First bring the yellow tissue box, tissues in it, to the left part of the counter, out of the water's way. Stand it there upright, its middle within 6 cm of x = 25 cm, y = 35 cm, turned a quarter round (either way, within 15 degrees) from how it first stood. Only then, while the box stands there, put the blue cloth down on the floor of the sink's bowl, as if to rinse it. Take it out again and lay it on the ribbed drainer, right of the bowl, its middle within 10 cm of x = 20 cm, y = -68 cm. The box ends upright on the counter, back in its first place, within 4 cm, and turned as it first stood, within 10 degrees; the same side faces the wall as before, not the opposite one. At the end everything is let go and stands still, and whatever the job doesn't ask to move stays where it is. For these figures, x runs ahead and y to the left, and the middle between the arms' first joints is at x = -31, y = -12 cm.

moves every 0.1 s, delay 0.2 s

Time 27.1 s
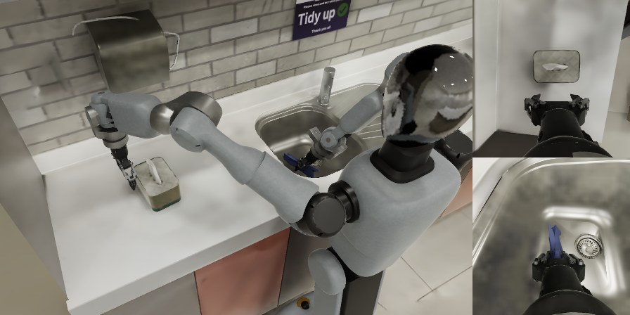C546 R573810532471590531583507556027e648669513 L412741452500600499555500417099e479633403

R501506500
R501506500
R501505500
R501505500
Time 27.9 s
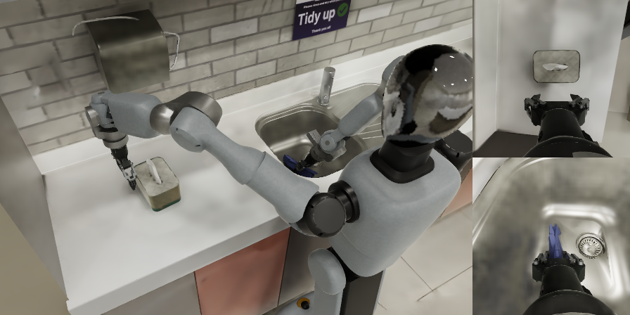C546 R573814532470590531583508556056e647672513 L412741452500600499555500417099e479633403

R502501500500500499534
R502501500500501500522
R502501500500501500508
R502501500
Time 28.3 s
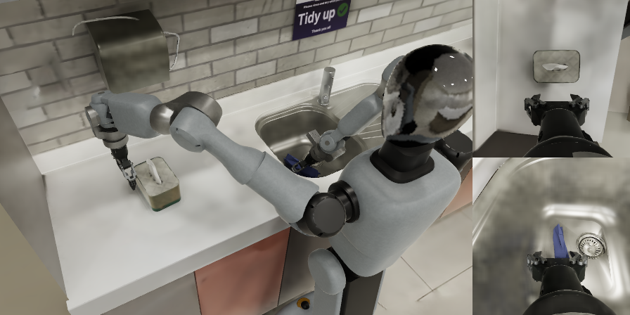C546 R573814532470590531583508556097e647672513 L412741452500600499555500417099e479633403

hold
hold
hold
hold
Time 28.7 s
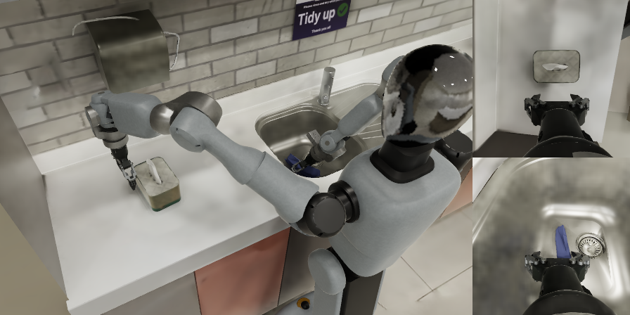C546 R573814533471590532583507555101e647672513 L412741452500600499555500417099e479633403

hold
hold
hold
R504500502500498500487
R507500504501496500487
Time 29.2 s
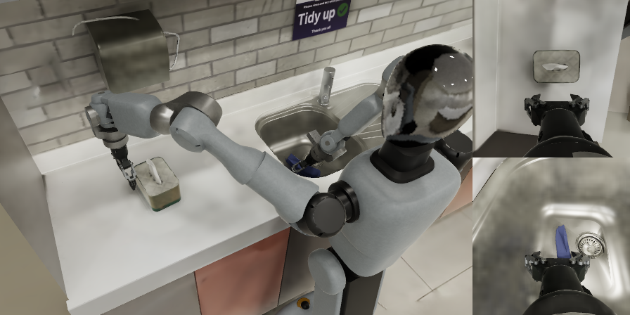C546 R573814532471590532583508555101e647672513 L412741452500600499555500417099e479633403

R508499506501497500490
R504499504
R503499504500498500486
R504499504500497500486
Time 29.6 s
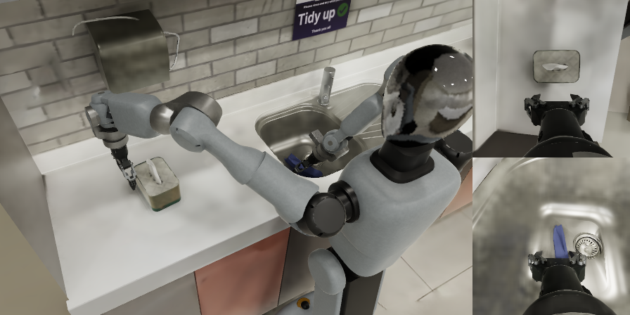C546 R576814534470590531581507558089e649671513 L412741452500600499555500417099e479633403

R506499506500497500490
R505499506500497500500
R503498505501498500460
R500498503501499500460
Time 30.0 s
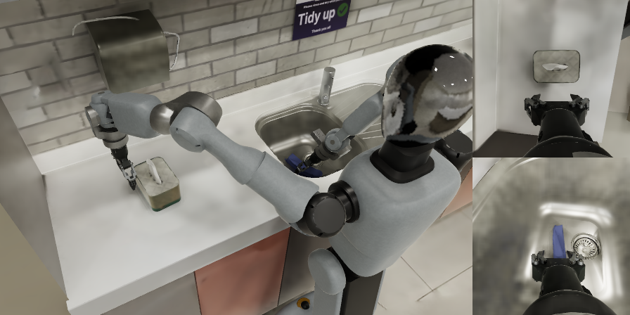C546 R578814535469590530579507561076e650671513 L412741452500600499555500417099e479633403

R499499501500500500460
R499499500500500500460
R499499500500500500460
R498499501500500500460
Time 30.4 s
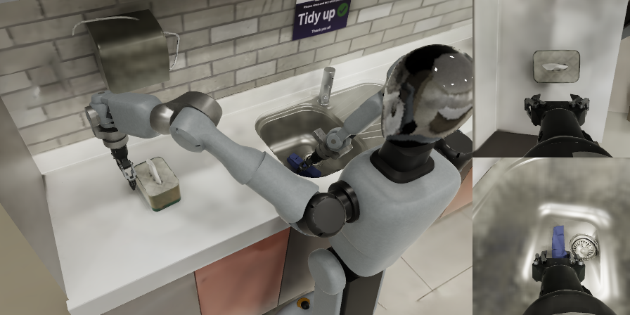C546 R579814536469590530579507561057e650670513 L412741452500600499555500417099e479633403

hold
hold
hold
hold
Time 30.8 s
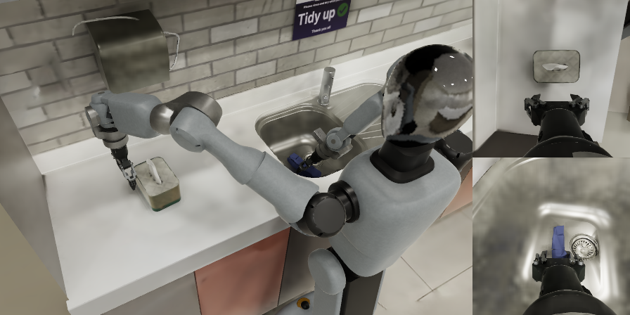C546 R579814536469590530579507561056e650670513 L412741452500600499555500417099e479633403

hold
hold
hold
hold
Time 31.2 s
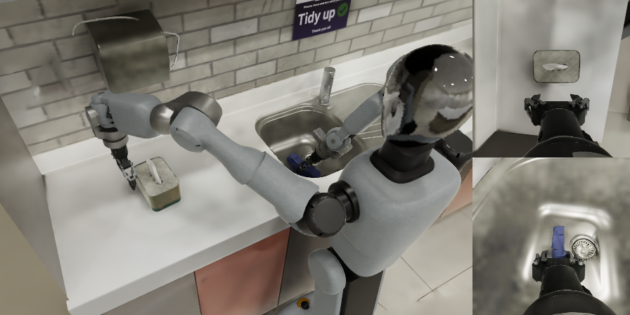C546 R578814536469590530579507561055e650670513 L412741452500600499555500417099e479633403

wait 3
R501489499
R502478498
R505461496
R509451493
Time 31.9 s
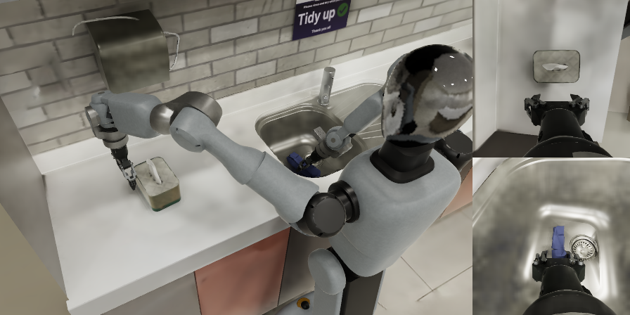C546 R578811536469590530579507562055e652667512 L412741452500600499555500417099e479633403

R513445491501501500490
R516445488501502499490e539466483
R521447484500503498490e542469480
R521447483500504499490
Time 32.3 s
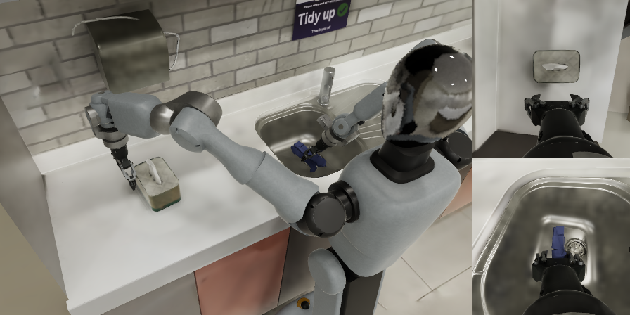C546 R582792534470590532579505561055e661654508 L412741452500600499555500417099e479633403

R525449484501504499490
R531452485501504498490
R539459493501503499490
R545465501501503499490e561497461
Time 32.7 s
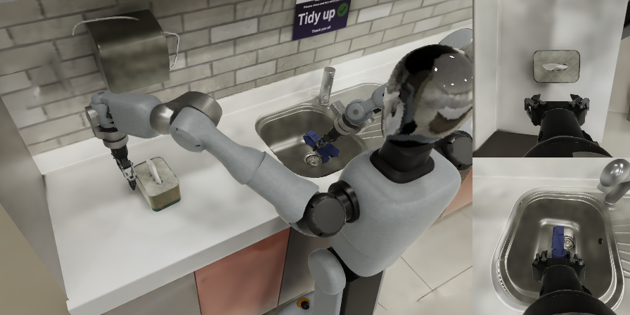C546 R594768527476591534583502555055e681642496 L412741452500600499555500417099e479633403

R544479508500503499490
R535488511
R533494513
R522497510
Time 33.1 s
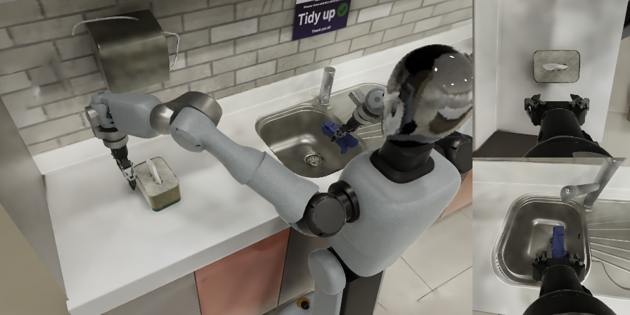C546 R610758530478591535584499554055e699641484 L412741452500600499555500417099e479633403

R522499512
R527500515
R532501519e514498482
R522500513e501486489
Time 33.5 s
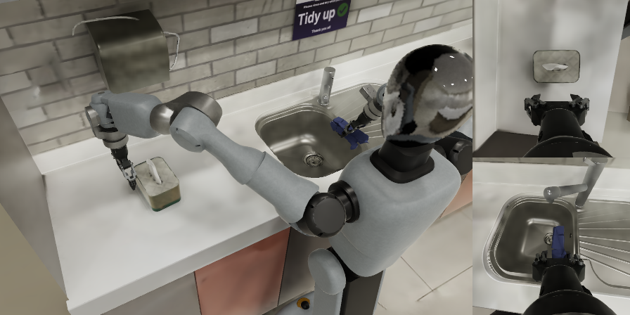C546 R621757535478591535584500554055e708644477 L412741452500600499555500417099e479633403

R524500516501502500490
R526501520
R531503523e498488493
R521502516e488478498
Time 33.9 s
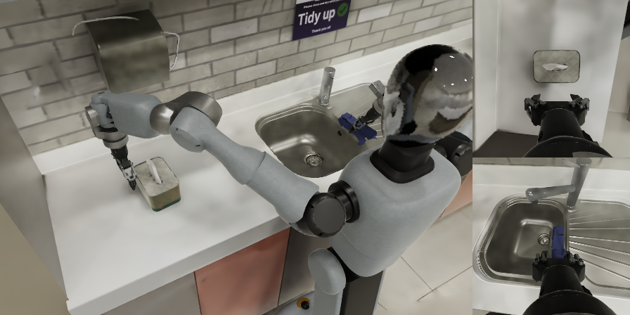C546 R629757540477590536585500553055e711642472 L412741452500600499555500417099e479633403

R524501519501502499490
R525503521
R529504526501502500490e492491502
R520503518e487485504
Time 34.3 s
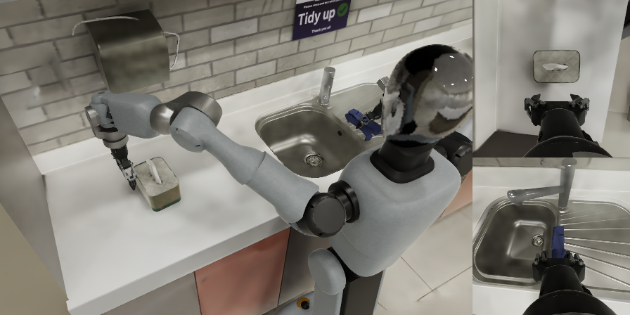C546 R639757549477590537585500552055e709638471 L412741452500600499555500417099e479633403

R521504519501502499490
R522505523
R527506528501502501490e493500509
R519504519e490495508
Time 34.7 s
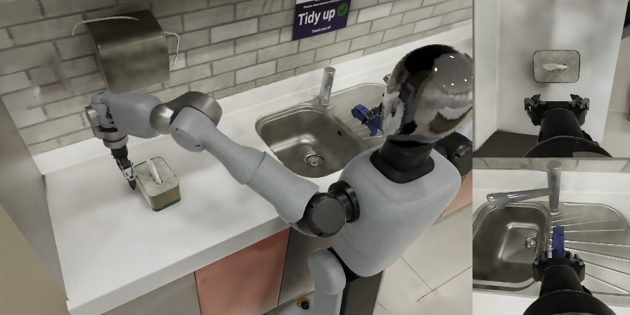C546 R646758557478590538586500551055e706636472 L412741452500600499555500417099e479633403

R521505519500502499490
R521505524500502500490
R524505529
R517504520501501500490e493501509
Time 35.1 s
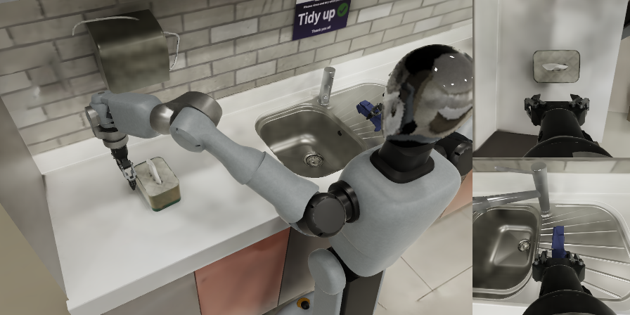C546 R654759566478589540587500549055e704636475 L412741452500600499555500417099e479633403

R513508516e491501510
R511512513500501500490
R511512513
R507509511
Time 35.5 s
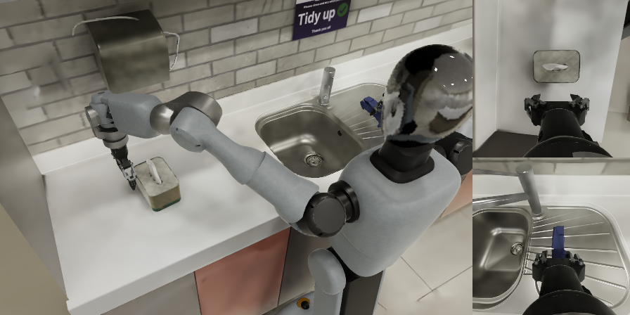C546 R660761574478589541588500548055e702637479 L412741452500600499555500417099e479633403

R505507507
R503508504
R501508503e494501506
R500508503e493501507
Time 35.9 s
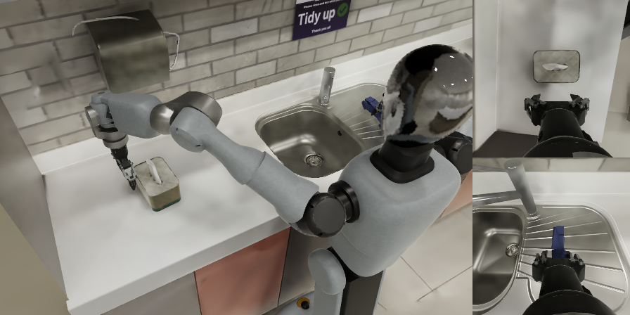C546 R663765578478589541588500547055e700640482 L412741452500600499555500417099e479633403

R501508502
R501509502
R500508502
R500505501501500501540
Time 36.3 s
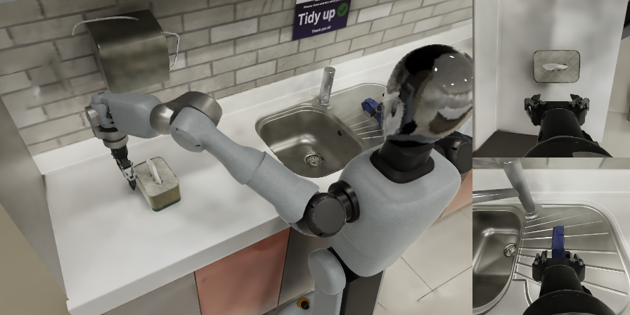C546 R663767579479589541588500547055e699641484 L412741452500600499555500417099e479633403

R500503500500500501540
R500503499500500500540
R500502499500500500522
R500501498500500500509
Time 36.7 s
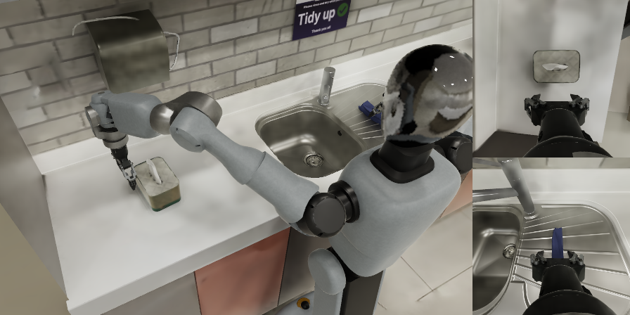C546 R663768580478588542588500547093e699642485 L412741452500600499555500417099e479633403

R499501498
R500502499
R501502499
hold
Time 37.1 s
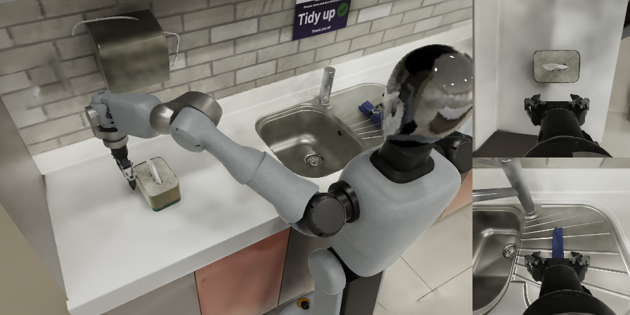C546 R663768580478588542588500547101e699642485 L412741452500600499555500417099e480633403

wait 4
R503490495 L504510499
R505479491 L509520498
R506471487 L510528496
R507468484 L507529497
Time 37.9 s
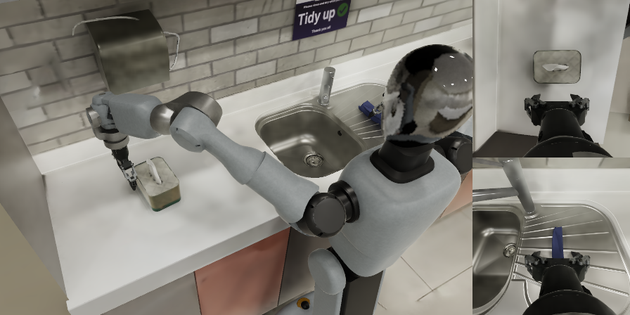C546 R664765578478588542589500546101e700640482 L413744453499600500555500417099e479634403

R505473487 L504524497
R506474486 L507515501500501500500
R508471483 L511509507
R507474486e492475482 L512506507
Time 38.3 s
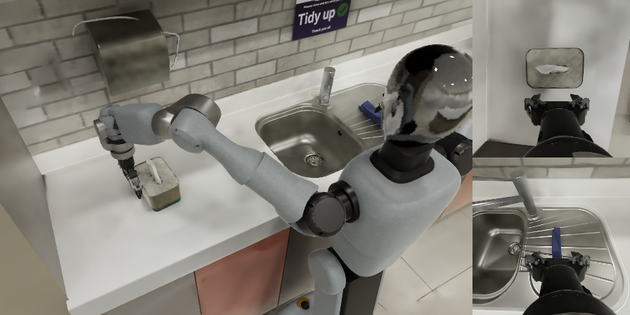C546 R667754572478588542589500547101e702632474 L415753452499600500555500417099e479635404

R506478489e489477486 L512503512501507498500
R506480488 L513501516502512496500
R504487493 L520500521503516495500e497505500
R501495497 L525500523503517494500
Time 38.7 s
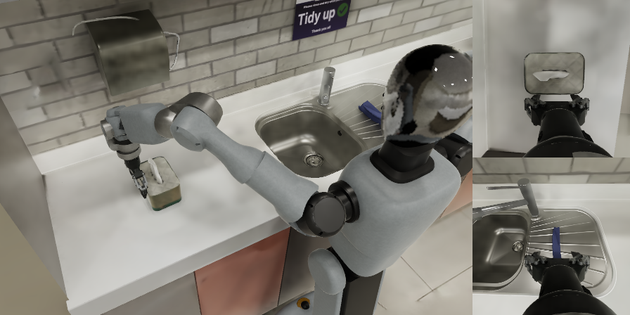C546 R670745567478588542588500547101e700625467 L420755457502600501547500412099e479635405

R500500498e491494503 L532500518503506493500
Re489493503 L534501511503495493500
L528500506502494495500
L527501503502490495500
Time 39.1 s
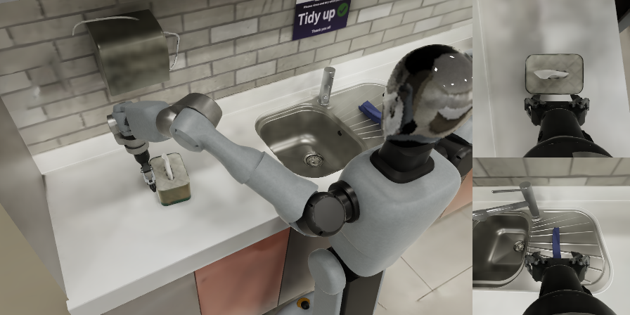C546 R670744567478588542588500547101e699622466 L430754464510599504537500407099e479636405

L529501503503484495500
L530501502503481495500
Re491495503 L529502501502481495500e498492479
Re491494503 L527501503502482496500e498494479
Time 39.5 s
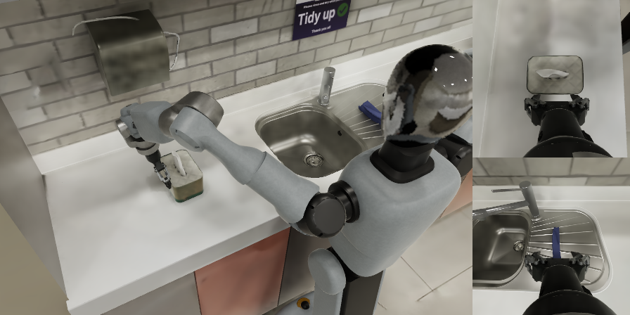C546 R670744566478588542588500547101e698622466 L441754466515598511554501416099e480632401

L527501507503482496500
L527500509504482496500
L526501508503481496500
L524501509503481497500
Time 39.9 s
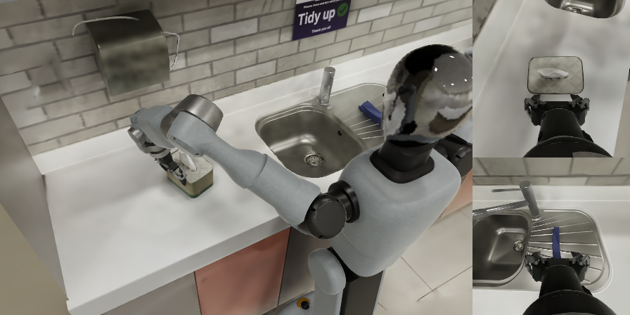C546 R670744566478588542588500547101e696621467 L450754469515597519575501434099e480629393

L524501511503482497500
L523501511503482497500
L521500512504482498500e498500486
Re494497502 L520500513504482499500e499499489
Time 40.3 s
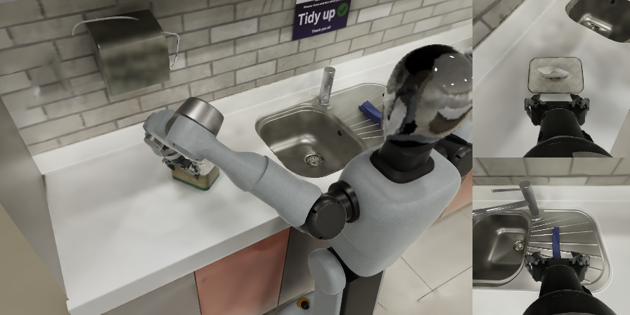C546 R670744566478588542588500547101e696620467 L458754473512595528591501458099e480626388

Re494497502 L520500514504482498500
L518501515503482498500
L516501516503482499500e507492508
L515501517503482500500e511489515
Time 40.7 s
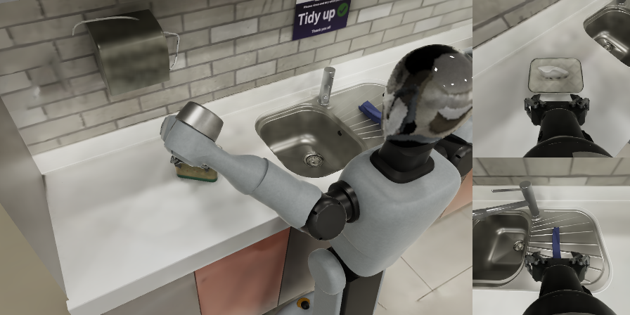C546 R670744566478588542588500547101e695620467 L464754479505593536599501485099e480626385

L513501516503482500500
L511502516503482500500
L510501518504482501500
L509501520504482501500
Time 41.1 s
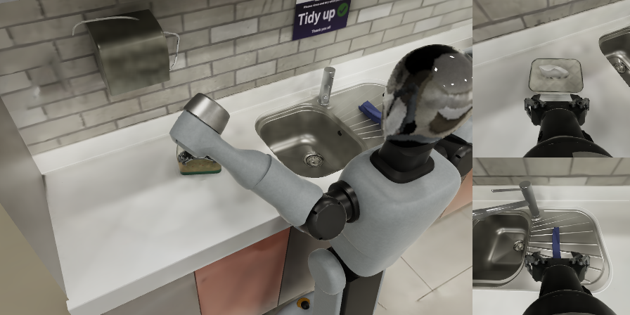C546 R670744566478588542588500547101e695620467 L469754487493591541599500517099e483623390

L508501518503484501500e505500520
L505501512502491501500
L502501510501493500500
L500501510501491500500
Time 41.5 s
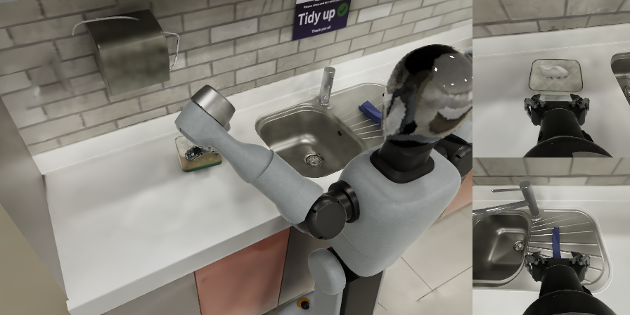C546 R670744566478588542588500547101e694620467 L471754494483589542593501537099e485623395

L499498513502492501500e491512503
L499499511502493501500e486516498
L500500508502495500500
L500499508502496501500
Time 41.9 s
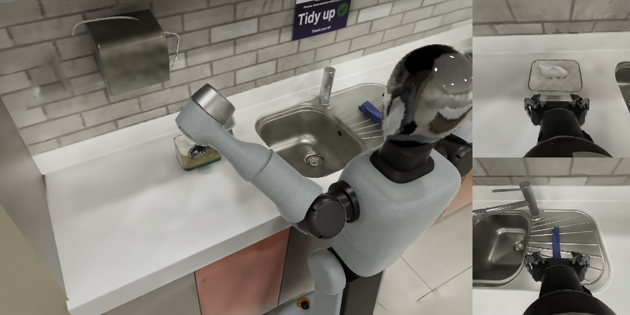C546 R670744566478588542588500547101e694620467 L471754498476588541587501549099e483626398

L498499507502495501500e490513499
L499500508501496501500e486518497
L499500506501497500500
L500499504
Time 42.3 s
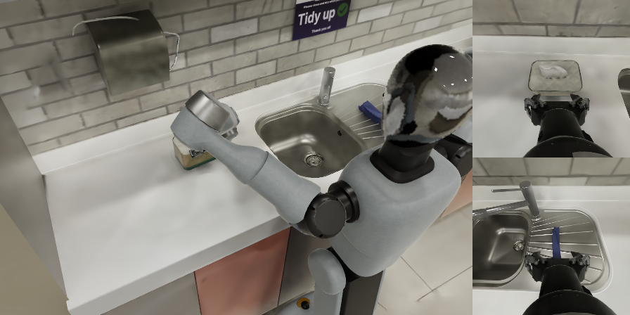C546 R670744566478588542588500547101e694620467 L470754500473587541584501554099e480630399

L499499502e496504497
Le496504497
hold
hold
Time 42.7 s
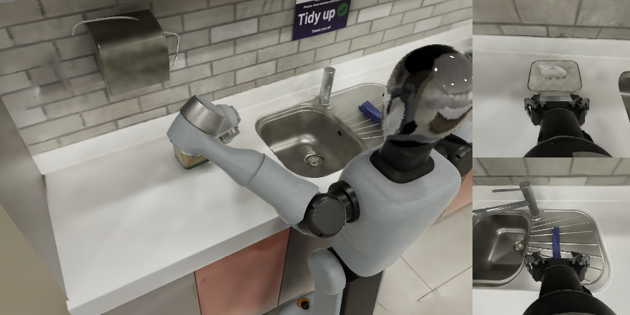C546 R670744566478588542588500547101e694620467 L471754501472587541584501555099e478633398

hold
L503495494
L507490488
L513480481e490503469
L517472477e489505461
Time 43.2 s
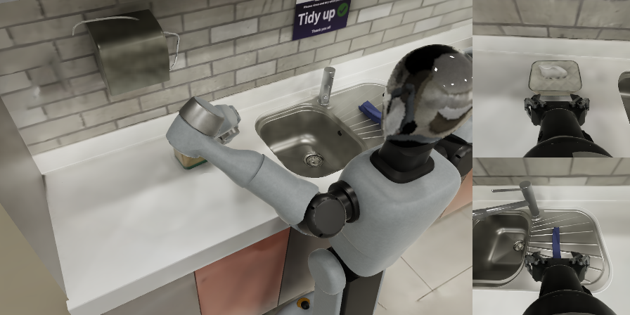C546 R670744566478588542588500547101e694620467 L471752500472587542584501555099e478633396

L519465480
L517463483
L511472487e496504474
L508481491e493510481
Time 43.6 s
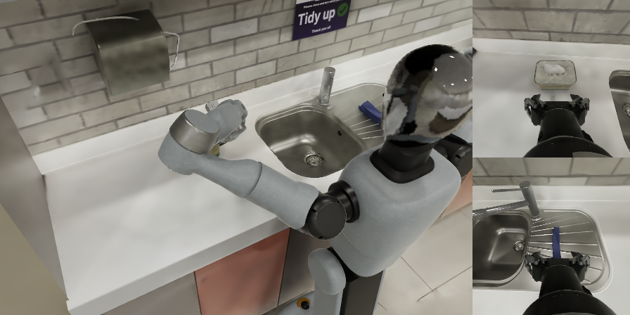C546 R670744566478588542588500547101e694620467 L476739491472587541583501555099e475633382

L506492495
L504497499
L502500499
L502501499
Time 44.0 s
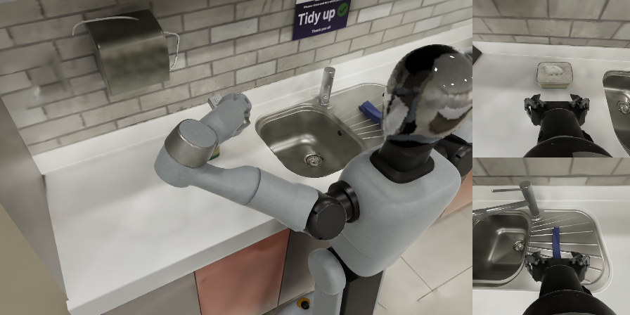C546 R670744566478588542588500547101e694620467 L478734489472587542584501555099e474634377

L502501499
hold
hold
hold
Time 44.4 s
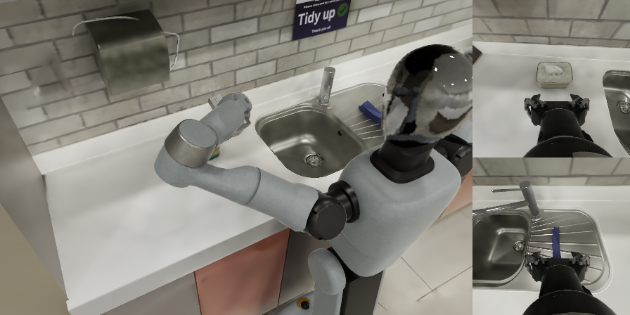C546 R670744566478588542588500547101e694620467 L478734489472587542584501555099e474634377

hold
hold
hold
hold
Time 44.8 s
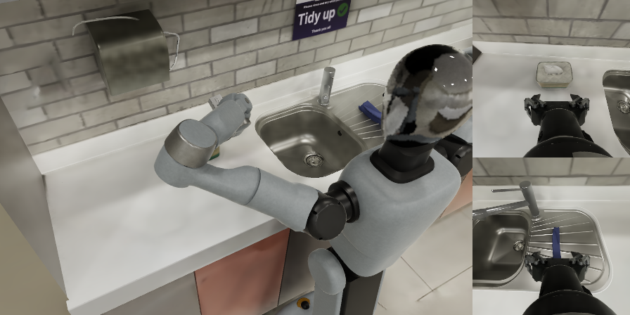C546 R670744566478588542588500547101e694620467 L478734489472587541584501555099e474634377

hold
hold
hold
hold
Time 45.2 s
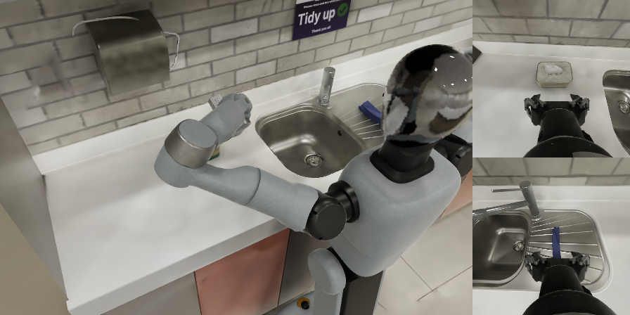C546 R670744566478588542588500547101e694620467 L478734489472587541584501555099e474634377

done
